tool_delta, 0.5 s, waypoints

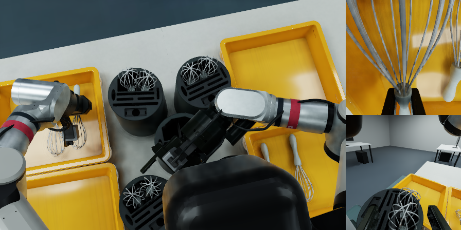R -39 818 34, -70 18 -69, -71 0 71, 63. L -298 1041 264, 5 99 10, -99 6 -10, 14. Camera 1097, 0 97 23, 100 0 0

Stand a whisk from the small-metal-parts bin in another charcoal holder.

R508501495499500499501 L497501489500500500486
